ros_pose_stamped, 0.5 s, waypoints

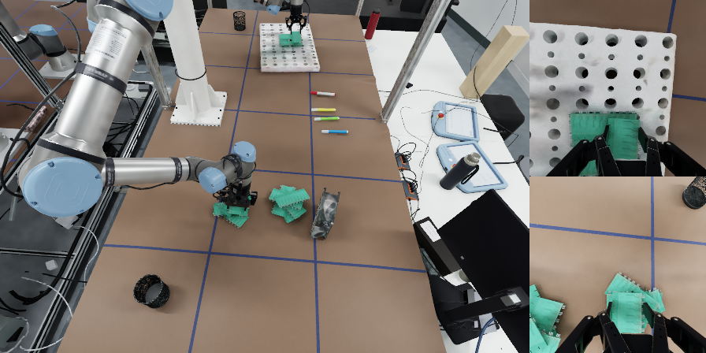R 284 -628 51, -13 -12 -98, -99 -3 13, 65. L 510 714 74, 7 -8 -99, 99 9 7, 60. Camera 419 -1140 1004, -3 57 -82, 100 7 1
right_pose: {position: {x: 0.2836, y: -0.6279, z: 0.0511}, orientation: {x: 0.717, y: -0.691, z: -0.004, w: 0.088}}
right_gripper: {position: 0.0651}
left_pose: {position: {x: 0.5096, y: 0.7139, z: 0.0736}, orientation: {x: 0.673, y: 0.737, z: -0.006, w: 0.055}}
left_gripper: {position: 0.0596}

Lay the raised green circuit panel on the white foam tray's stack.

right_pose: {position: {x: 0.2845, y: -0.6275, z: 0.0451}, orientation: {x: 0.717, y: -0.691, z: -0.004, w: 0.086}}
right_gripper: {position: 0.0652}
left_pose: {position: {x: 0.5101, y: 0.7138, z: 0.0666}, orientation: {x: 0.673, y: 0.737, z: -0.006, w: 0.055}}
left_gripper: {position: 0.0264}
